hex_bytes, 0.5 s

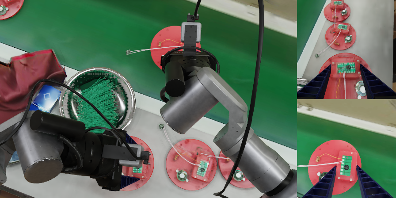R 96 924 350, 2 74 67, 100 -1 -3, 46. L -24 911 76, 67 74 -7, -11 0 -99, 64. Camera 1005, 0 97 24, 100 0 0

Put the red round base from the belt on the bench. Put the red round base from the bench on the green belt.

55C95C4B4AE37F34F2FEB61C3EB58CAAB805501C94
